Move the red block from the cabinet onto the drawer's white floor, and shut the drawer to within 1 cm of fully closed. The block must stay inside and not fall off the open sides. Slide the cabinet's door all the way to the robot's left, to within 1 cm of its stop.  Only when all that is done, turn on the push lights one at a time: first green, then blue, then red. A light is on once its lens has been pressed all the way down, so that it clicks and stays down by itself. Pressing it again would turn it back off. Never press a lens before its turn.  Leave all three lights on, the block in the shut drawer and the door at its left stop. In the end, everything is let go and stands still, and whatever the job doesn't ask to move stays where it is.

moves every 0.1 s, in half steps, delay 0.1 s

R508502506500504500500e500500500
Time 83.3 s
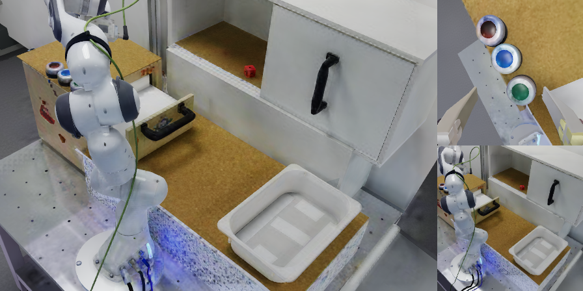C541 R386718620469594513591525534080e433689501

R536512524499516496500e500500506
R577522546502532490500e500500508
R610532564502544487500e501498513
R638538568502554484500e501498516
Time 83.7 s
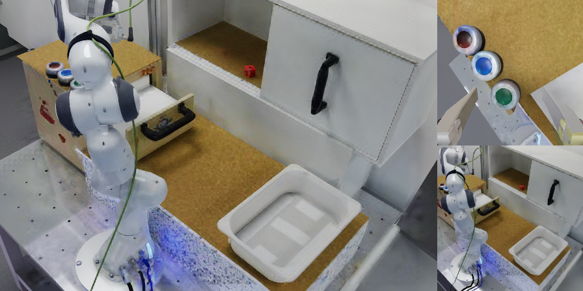C541 R400722629478596519597520513080e433689503

R665542570502562482500e501498521
R688542565505568479500e504498521
R701542552508570476500e506498521
R708540537511570476500e508498520
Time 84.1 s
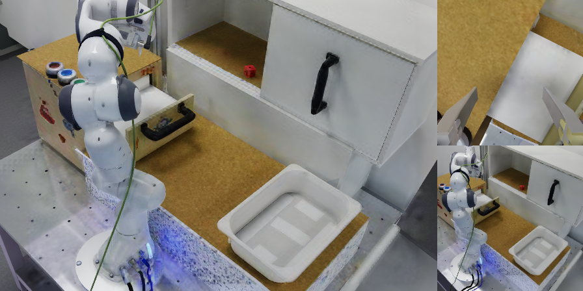C541 R446732643508596527590504457080e434689507

R709536523511570476500e506498521
R703532509512566478500e508498523
R690528497513558476500e511498520
R672524484515552478500e509500516
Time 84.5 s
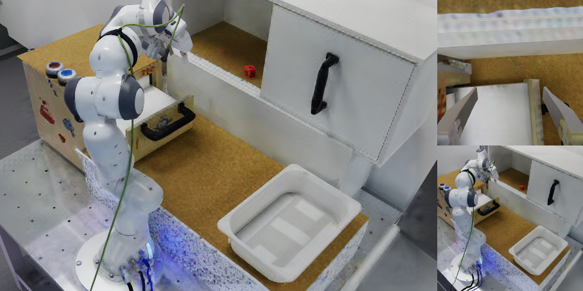C541 R485738644533591525563498423080e436689511

R649522477512546481500e510500513
R627518477512536483500e511500514
R600514480509528486500e510500510
R570510481507520490500e505500506
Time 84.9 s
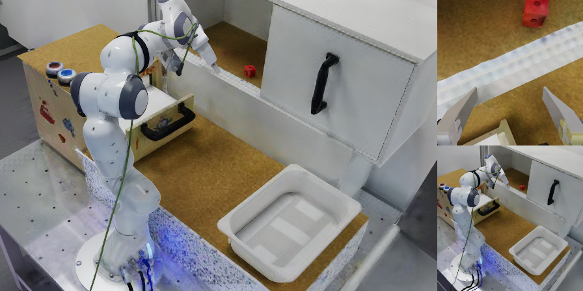C541 R515742638552583519536499407080e438688514

R537504490504512493500e503500503
R510500499e500500500
hold
hold
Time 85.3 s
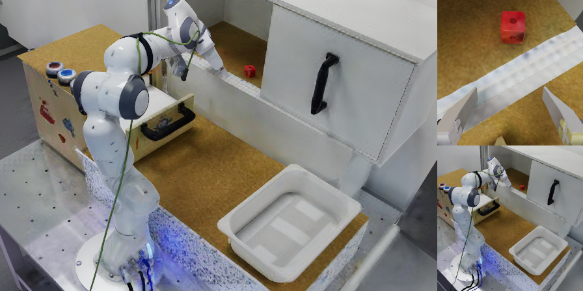C541 R518743637554582519533500406080e439688514

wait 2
R525500506
R551500513
R572506520
R570508522
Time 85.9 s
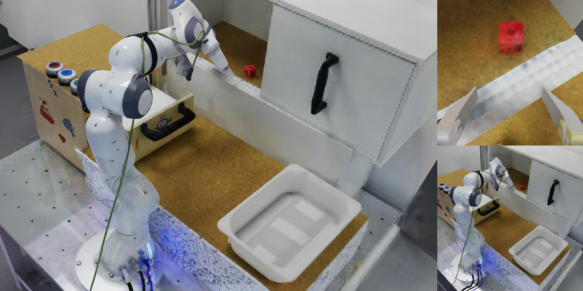C541 R529744640554582519533500406080e444689518

R559504519
R535500511
R527508511
R524516511
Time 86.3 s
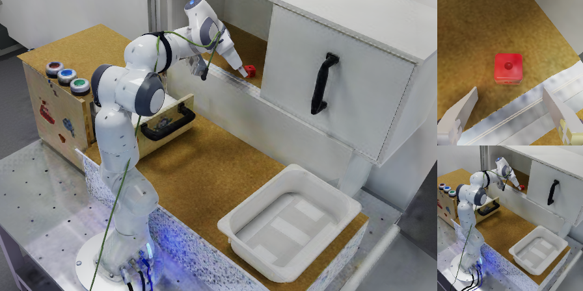C541 R536745642554582519533500406080e450689523

R529518511
R525512509
R517506506
R514506506
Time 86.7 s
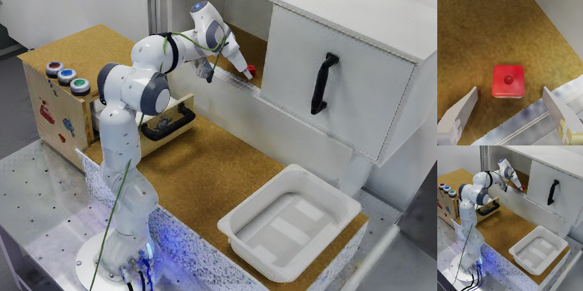C541 R541747644554582519533500406080e453690525

R515508505
R514508506
R513506505
R513506505
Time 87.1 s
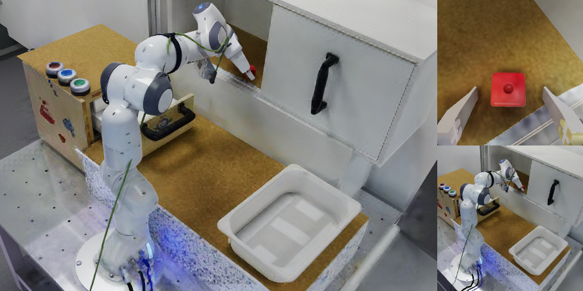C541 R543749644554582519533500406080e455690526

R510504505
R506502503
R501498501
hold
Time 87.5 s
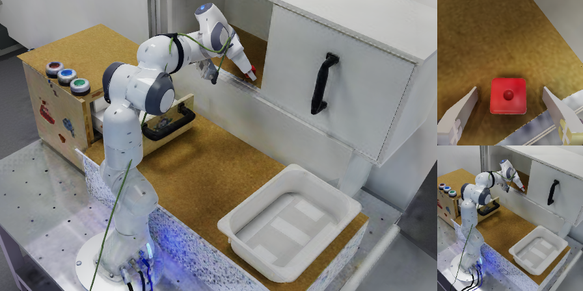C541 R544749645554582519533500406080e455691526

hold
R500502500500500500460
R500502500500500500460
R500500500500500500460
R500500500500500500460
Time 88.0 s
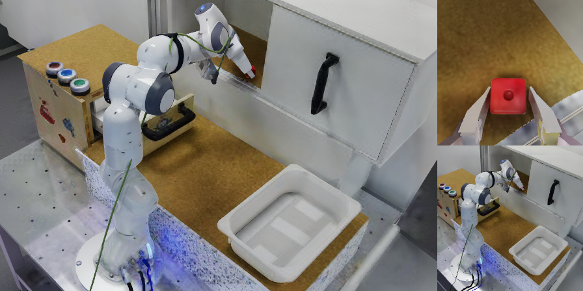C541 R544750645554582519533500406036e455691526

R500500500500500500466
R500500500500500500466
R500500500500500500466
R496486498
R493472498
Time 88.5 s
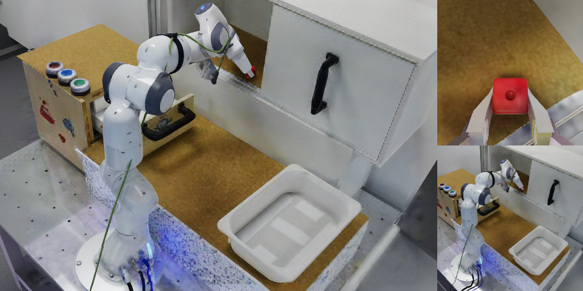C541 R544749645554582519533500406035e455690526

R486452494
R483446494
R487468495
R496494498
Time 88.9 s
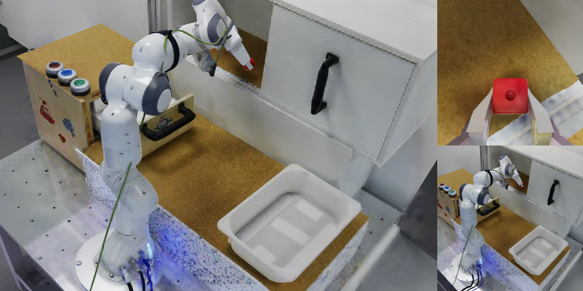C541 R542739644555582519533500406035e453690525

R501508501
hold
hold
hold
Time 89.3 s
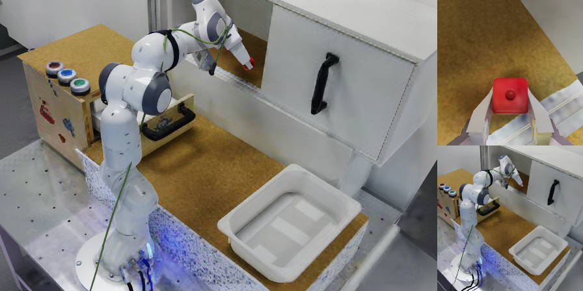C541 R542740644554582519533500406035e451690523

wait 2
R473500492500486500490
R447502487500474500490
R429506477501470501490
R430508478501468501490
R458506487501478501490
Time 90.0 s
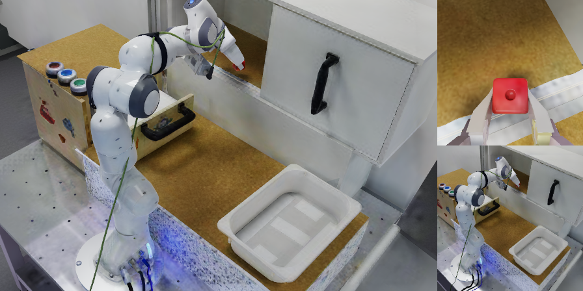C541 R529740641549582530553499415035e444689517

R457508486500478500490
R442508488500470500490
R449506487501478501490
R452506482501480501490
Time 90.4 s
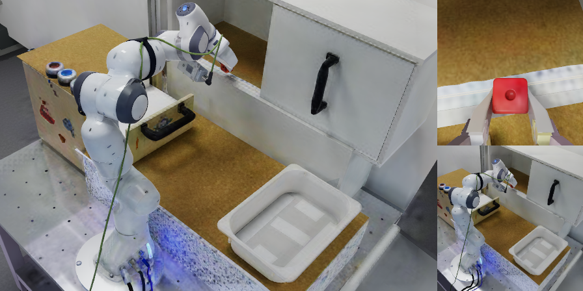C541 R518741638542582539568499427035e437689508

R444510490500472500490
R451510489501478501490
R451508483501478501490
R442512488500470500490
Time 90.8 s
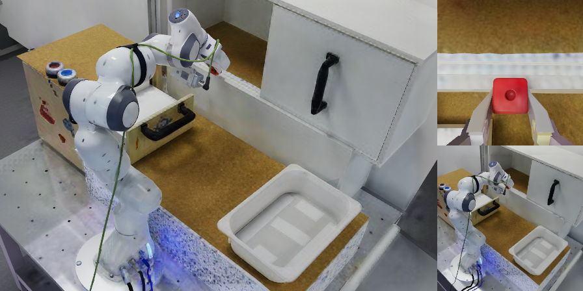C541 R507743636534582546581499441035e433689501

R449510490501478501490
R448510486501480501490
R442512488500472500490
R449512487501478501490
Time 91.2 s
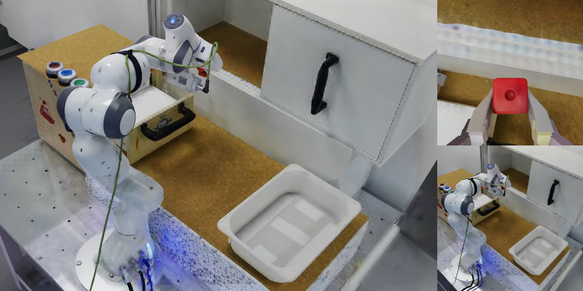C541 R496745635526582551589500455035e432690494

R449510487501476501490
R441514490500468500490
R456512492501478501490
R458512487500478500490
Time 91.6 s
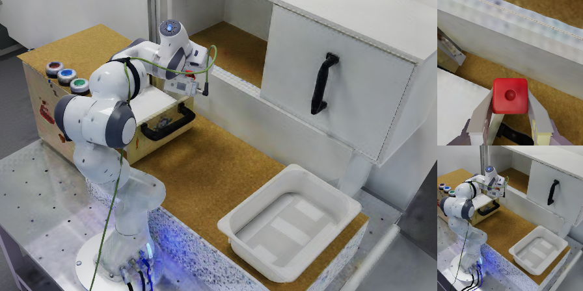C541 R486747632516582555596500472035e434692487

R445516491500470500490
R453512494500480503490
R459512489501480501490
R447516490500470500490
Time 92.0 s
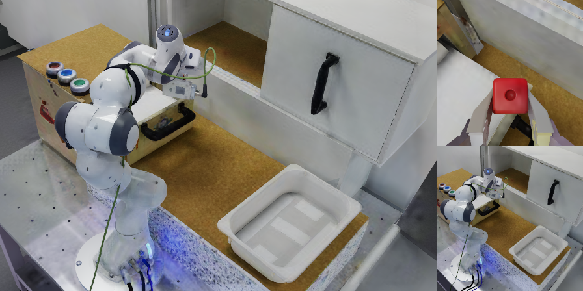C541 R477750631507582557599499489035e436693482

R454514492501478501490
R459512492500480500490
R446518493500470500490
R453516494500478503490
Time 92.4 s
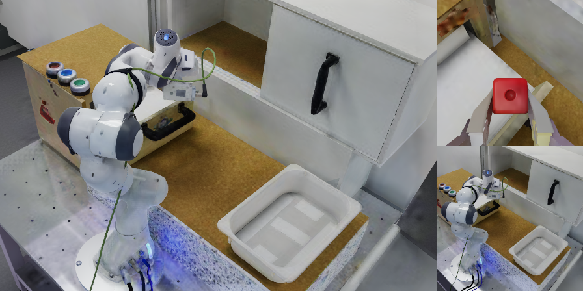C541 R465753629495582557599500510035e440694479

R459514492501480501490
R447520490501472499490
R449518493500478503490
R459516495500478500490
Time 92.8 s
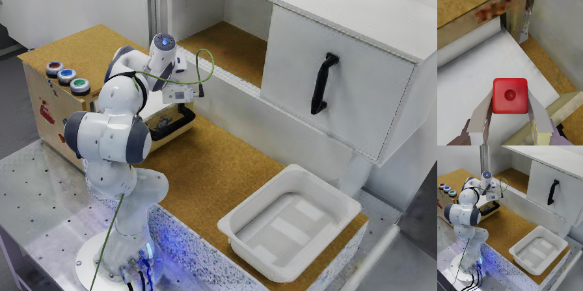C541 R455757628485582555597500526035e445695477

R449520493500468500490
R442526494500462503490
R460528496501464501490
R469540496499476501490
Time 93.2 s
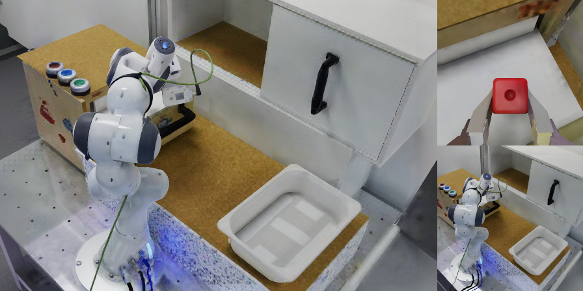C541 R445762626472582550587499550035e450695478

R460552496499488501490
R463552496
R480544499
R493536501
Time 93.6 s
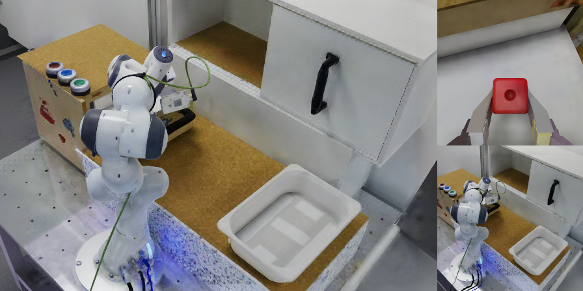C541 R438772625469582548584500554035e453694481

R497532503
R496528501
R496522501
R497518500
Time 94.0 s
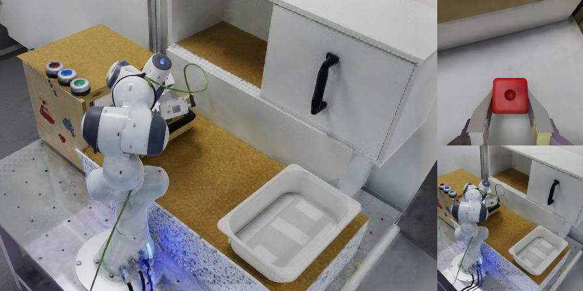C541 R438777625469582548584500554035e454693483

R496516501
R497514500
R499516501
R499516501
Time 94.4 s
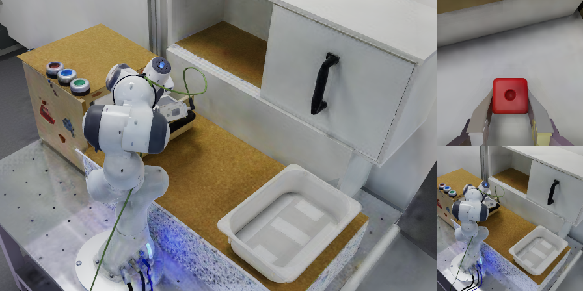C541 R438781625469582548584500554035e454693484

R499510501
R499504501
hold
hold
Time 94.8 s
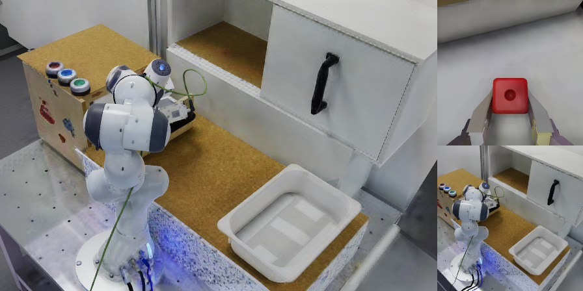C541 R437782625469582548584500554035e455693485

hold
R499500501500498500528
R500500500500498500528
R500500500500500500522
hold
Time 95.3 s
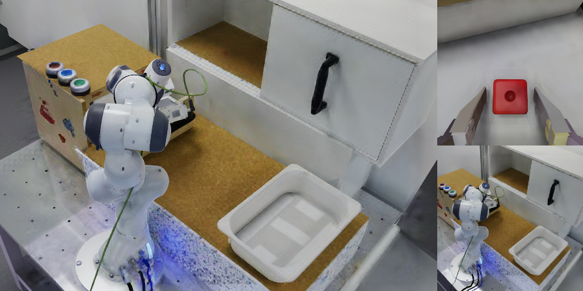C541 R437781625469582548584500555062e455693485

hold
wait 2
R506474495
R513448488
R533422468
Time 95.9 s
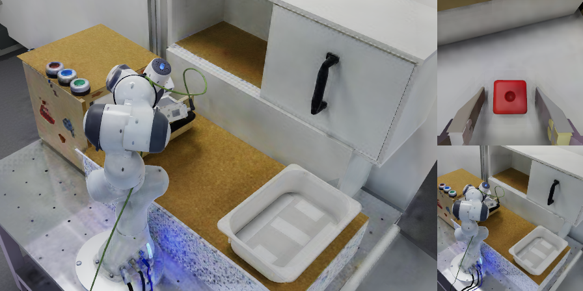C541 R438776625469582548584500555062e454694481

R548418455
R557446449492494494500
R552472451486488488500
R541490467486490488500
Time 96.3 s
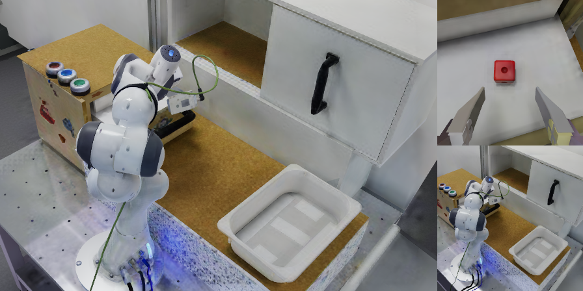C541 R448765615470585543581500558062e452699470

R542494466488492490500
R551502455488492490500
R561502448488490490500
R536498466493494493500
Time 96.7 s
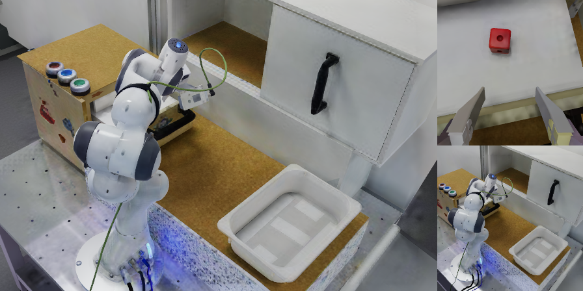C541 R458764607474591533577499564062e450699469

R533500468493494493500
R545504460490492490500
R560502447486492488500
R539496466492494494500
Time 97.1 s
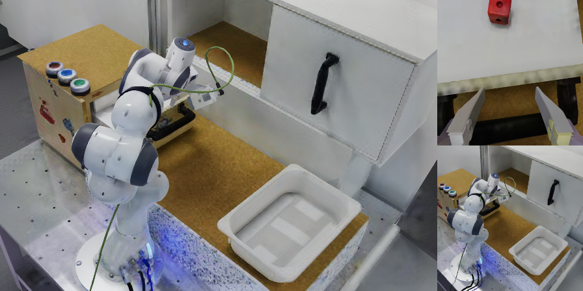C541 R467765599478594526574499567062e449700467

R533502468490494493500
R546506459489490488500
R561506448486490488500
R535500470492494494500
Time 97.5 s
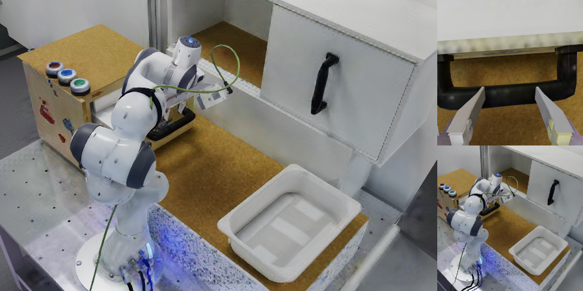C541 R476766591483597517569499572062e448701466

R528518474493494493500
R532532473492494491500
R530530474492496494500
R517526489
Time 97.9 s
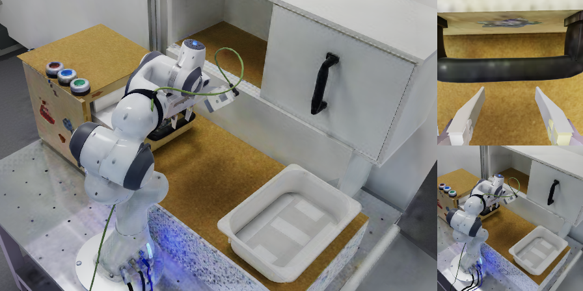C541 R481770586486598512567501574062e447701466

R504528499
R504534499
R506528497
R506520497
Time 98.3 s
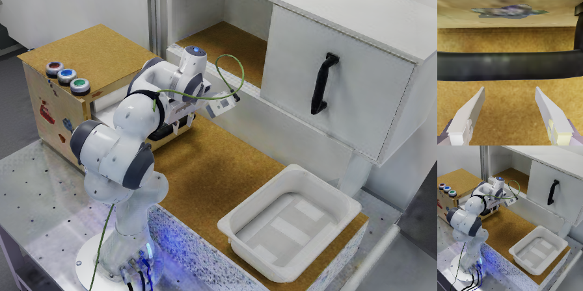C541 R481777585487598511567501575062e447700467

R504516499
R504516499
R506514497
R506516497
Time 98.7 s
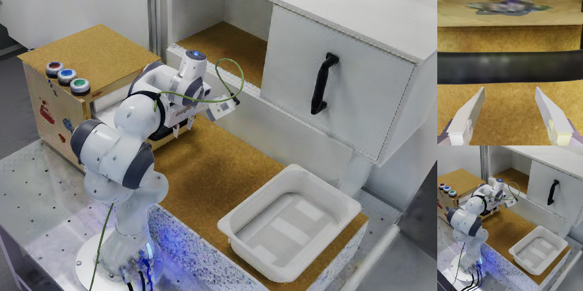C541 R481780585487598511567501575062e448700467

R506514497
R504508499
R504502499
R504500499
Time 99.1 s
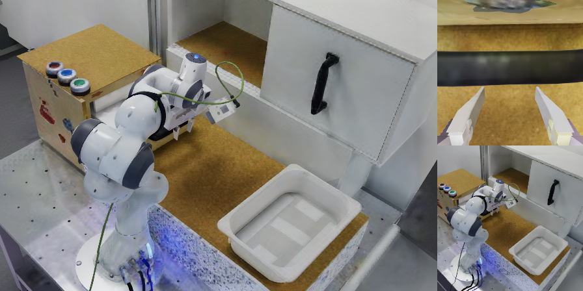C541 R482781585487598511567501575062e448700467

R504500499
R504500499
hold
hold
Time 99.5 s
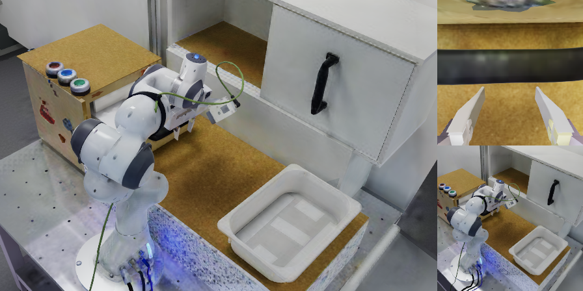C541 R482781585487599511566500575062e448700468

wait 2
R491500508
R483500516
R474500525
R472500523
R461500534
